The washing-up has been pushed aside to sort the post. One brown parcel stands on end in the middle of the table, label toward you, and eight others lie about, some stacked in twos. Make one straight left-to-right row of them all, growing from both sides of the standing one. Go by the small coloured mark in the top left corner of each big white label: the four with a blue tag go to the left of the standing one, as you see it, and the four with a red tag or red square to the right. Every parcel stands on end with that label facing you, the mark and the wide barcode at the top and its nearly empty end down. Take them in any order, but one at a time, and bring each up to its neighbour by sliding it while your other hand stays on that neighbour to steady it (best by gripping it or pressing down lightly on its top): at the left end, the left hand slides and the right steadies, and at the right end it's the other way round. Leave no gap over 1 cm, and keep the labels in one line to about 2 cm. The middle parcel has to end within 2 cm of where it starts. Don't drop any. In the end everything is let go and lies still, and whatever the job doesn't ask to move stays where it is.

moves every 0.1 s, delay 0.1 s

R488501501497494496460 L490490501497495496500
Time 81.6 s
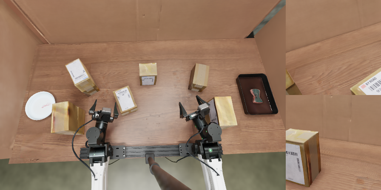C571 R555682303466500594594501534094 L450686303508507599595529490094

R476502502493488492460 L480480501495489493500
R467501503491483489460 L472467502495485489500
R464490502495481487460 L468453502499482488500
R463487503497480487460 L466454503499481487500
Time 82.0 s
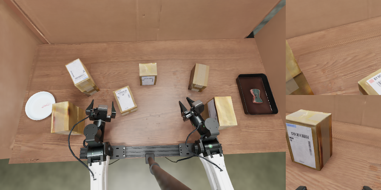C571 R548687304455517587589499546024 L444683304498517598598521498094

R462488504498479487477 L465457503499480487500
R461489506498479487500 L465457503499480487500
R459489506498478488500 L465457503500480488500
R457490507499477489500 L468459503501482489500
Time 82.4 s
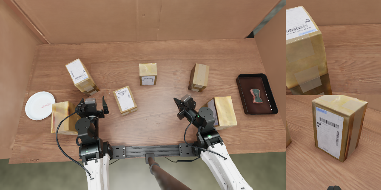C571 R536688306441532574577494564000 L434673305482526595598508516094

R457493507498477489500 L470462503501483491500
R456496506498477490500 L480471501502488494500
R455495507498477491500 L487477500504493497500
R455495507499478491500 L492482498504495499500
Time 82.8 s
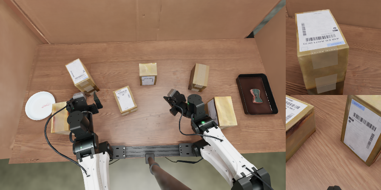C571 R523691309431547555560493580000 L429668306474530592596501528094

R455494508499478492500 L494483499504497500500
R455495509499478493500 L496483499504498501500
R455495510499478493500 L496483500504498501500
R455496509500477494500 L497486500503498501500
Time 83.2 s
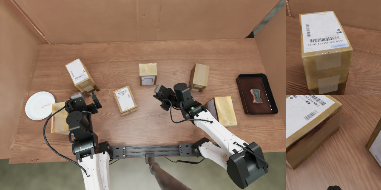C571 R510694312428559536541495591000 L428666306472529592596500529094

R454496509500477494500 L497492500
R454498509500477495500 L498496500
R455499509500477496500
R467497506501483499500
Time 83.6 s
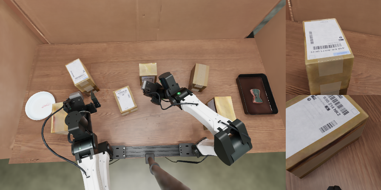C571 R497697316429568517521498598000 L427664306471527592595500530094

R470498503502485500500
R472499501501486500500
R471501502500487500500
R477501501500489500500
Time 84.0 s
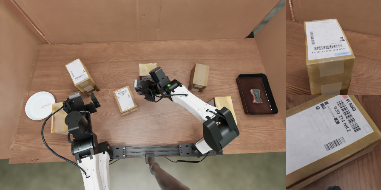C571 R490699317430571507509499600000 L427664306471527592595500531094

R480500500500491501500
R481499500501492502500
R482500499501494502500
R484501498500494502500
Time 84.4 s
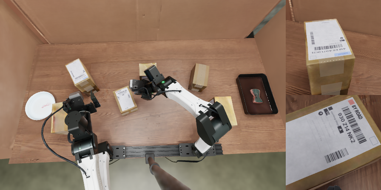C571 R486700317431572503504500600000 L427664306471527592595500531094

R485501499500495502500
R485501500500495502500
R485501500500495502500
R487499499500495502500
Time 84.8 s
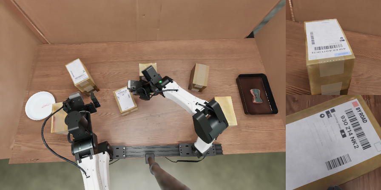C571 R484702318431573501502500600000 L427664306471527592595500531094

R489497499500496502500
R490496498500496503500
R491495499500497503500
R491496499500497503500
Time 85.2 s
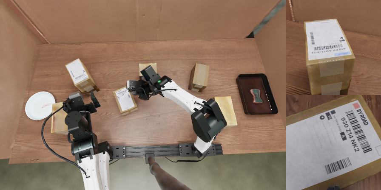C571 R483702318431573500501500600000 L427664306471527592595500531094

R491496499500497502500
R493497499500497502500
R496498499
hold
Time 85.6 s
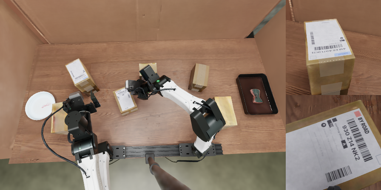C571 R481701317430571499498500600000 L427664306471527592595500531094

hold
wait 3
R497501499
R495502499
R493503498
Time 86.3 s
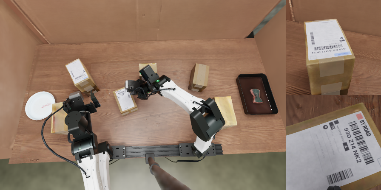C571 R481702317430571498497500600000 L427664306471527592595500531094

R492503499
R491503500
R492503501
R495505502
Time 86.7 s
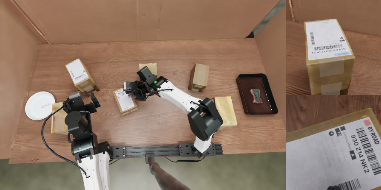C571 R478703315429571496495501600000 L427664306471527592595500531094

R499507504501503499500
R501509504501503499500
R502512503500503498500
R503515501499503498500
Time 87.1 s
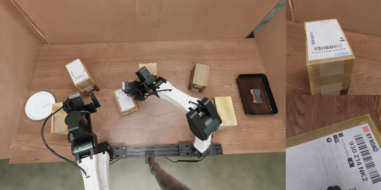C571 R476703316428569498496499600000 L427664306471527592595500531094

R504518500499503497500
R505519498498503497500
R507521497498503496500
R507523496497502496500
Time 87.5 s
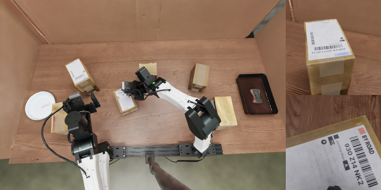C571 R476704317428569499496498600000 L427664306471527592595500531094

R507521496498502496500
R507521496498502497500
R507521497498502497500
R507522496498502497500
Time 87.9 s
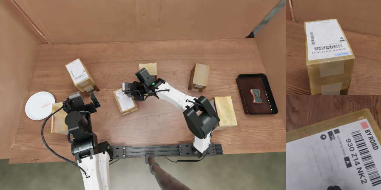C571 R476707317428569499496498600000 L427664306471527592595500531094

R507522496498502497500
R507520496498502497500
R507518496497502496500
R508518495497502496500
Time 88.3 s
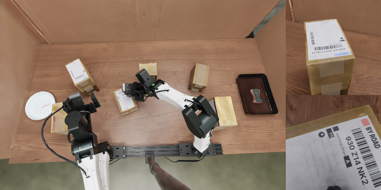C571 R475709317427569499496497600000 L427664306471527592595500531094

R508517495497502496500
R508517495497502496500
R508517495497502496500
R508517495497502496500
R500500500500500500500
R500500500
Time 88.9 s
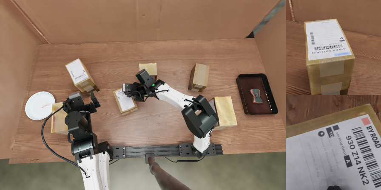C571 R475709317427568499496497600000 L427664306471527592595500531094

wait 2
R504503498498501498500
R508506496497502496500
R507505496497502496500
R506505497498502496500
R510503499498502497500
R513503501498502497500
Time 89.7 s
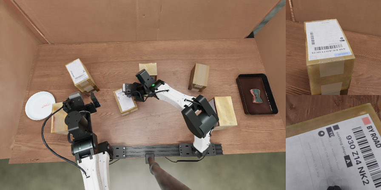C571 R476710317427569499496497600000 L427664306471527592595500531094

R516502502498502497500
R518502502498502497500
R520502504499502497500
R522502506500502497500
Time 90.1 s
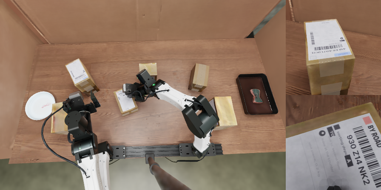C571 R477710316427569497495500600000 L427664306471527592595500531094

R524502508501502497500
R525503510501503497500
R525504510502503497500
R525506510502503496500
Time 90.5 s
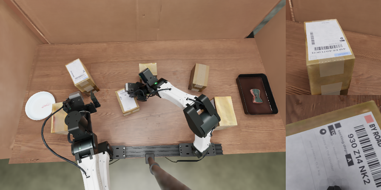C571 R480709317427568495494502600000 L427664306471527592595500531094

R525509510502503496500
R525511510502503496500
R526514510502503495500
R526517509502504494500
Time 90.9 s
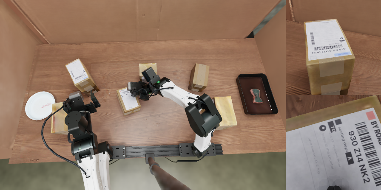C571 R482709318425566494493502600000 L427664306471527592595500531094

R525521509502504493500
R525524509502504493500
R525527509501505492500
R525531509501505491500
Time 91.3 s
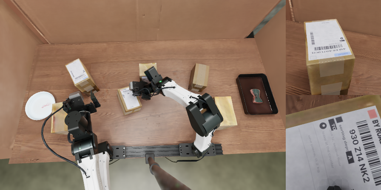C571 R484709319423564494492501600000 L427664306471527592595500531094

R527531509501505490500
R529532510501506489500
R531531511501506489500
R533530511500506488500
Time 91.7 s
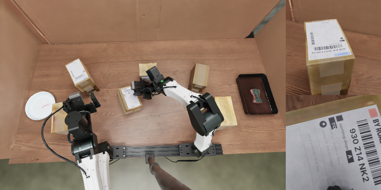C571 R486709320422562494492500600000 L427664306471527592595500531094

R533529511500506487500
R533527511501506488500
R530525510501505488500
R528522508501504489500
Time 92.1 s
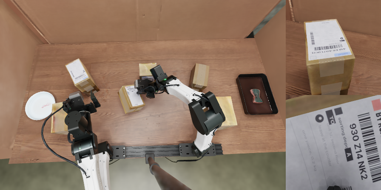C571 R491711323424564496495500600000 L427664306471527592595500531094

R526519507501503491500
R522514506501501494500
R517504505501501496500
R513495505
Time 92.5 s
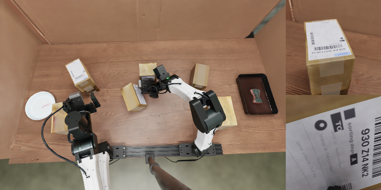C571 R497716323429571496497502600000 L427664306471527592595500531094

R510488506
R508483508503500501500
R507478511505500502500
R505473514506500503500
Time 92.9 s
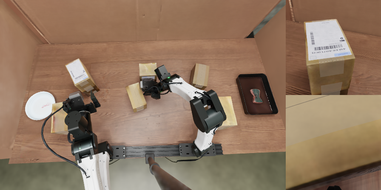C571 R500717322432573493497506600000 L427664306471527592595500531094

R504470515507501504500
R504468515507501504500
R504466514507501504500
R504462515508501505500
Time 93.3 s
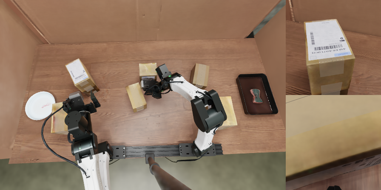C571 R502716322433574492497508600000 L427664306471527592595500531094

R504461516509500505500
R504461515508500505500
R503462515508500505500
R503462514508500505500
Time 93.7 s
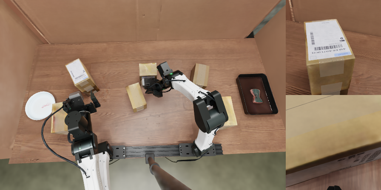C571 R503712323433574492497508600000 L427664306471527592595500531094

R502465513508501505500
R501468512508501505500
R501471511507501505500
R501472511507501505500
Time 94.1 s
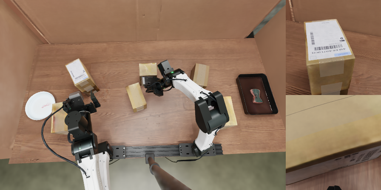C571 R503710324433574493497507600000 L427664306471527592595500531094

R501473511507501505500
R501473511507501505500
R500476509506500504500
R500486504504500503500
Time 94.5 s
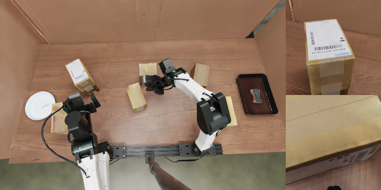C571 R504704326430572497498502600000 L427664306471527592595500531094

R500496501
R501502499
R501503499
R501504499
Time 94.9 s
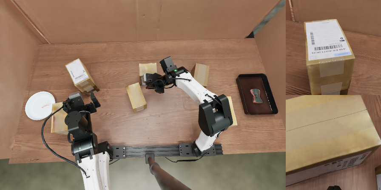C571 R503702327429571498498500600000 L427664306471527592595500531094

R501504499
R501504498
R501504498
R501504498
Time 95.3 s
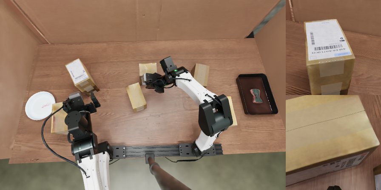C571 R503702327429571499498499600000 L427664306471527592595500531094

R501503498
R501503498
R500502499
hold
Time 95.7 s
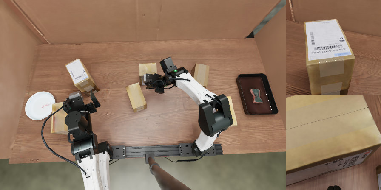C571 R504703326430571498498500600000 L427664306471527592595500531094

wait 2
R510493499500499499540 L507506504493502496500
R521487498500498498540 L514511508486504492500
R531487498502497498540 L519512511482504489500
R533485501506496500540 L520510511483503489500
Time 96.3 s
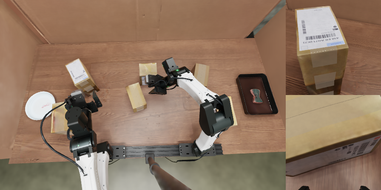C571 R510703324432573494498506600049 L431668308478543588597497526094

R534486499508494500540 L519508510483501489500
R535490496507493499525 L519508509483501490500
R535489494508493498510 L520508510482500490500
R535486494508494497500 L521509510482500490500
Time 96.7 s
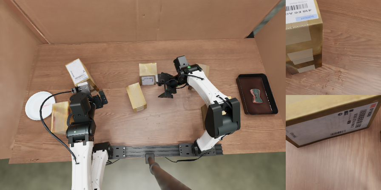C571 R523700323434575496496502600093 L439672311488565575597492522094

R533480496509494495500 L522509510482499490500
R533477499511494494500 L523511510481499490500
R534477501512494494500 L526510510482498490500
R535476503513494494500 L528511510482499489500
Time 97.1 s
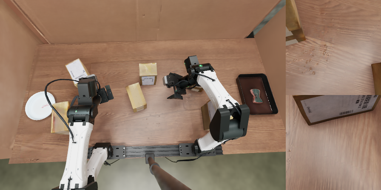C571 R534694320437577497492498600093 L447677315496582556596489524094

R537478502512494494500 L530512509481499489500
R538480502511494494500 L532512510480499489500
R538480502511494494500 L534511510480499489500
R538479503511494494500 L535511509480499489500
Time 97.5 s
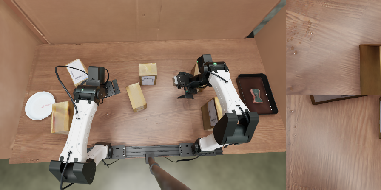C571 R546689319440580501490492599093 L456682318503594534595487527094

R536479502511493494500 L534510508479499488500
R535479502511493493500 L534510508479499488500
R522491504510494493500 L535510508479499488500
R510501506509494494500 L536510506479499488500
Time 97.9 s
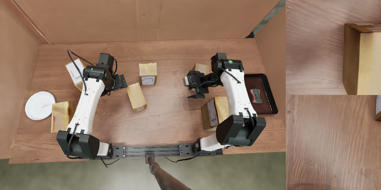C571 R557684318444582505487485598093 L465685321513599510594485531094

R499509505505496495500 L537513506479499488500
R495513502501497497500 L535514504480499488500
R495512499499498498500 L527511501485499490500
R495507498498498498500 L522511499489499493500
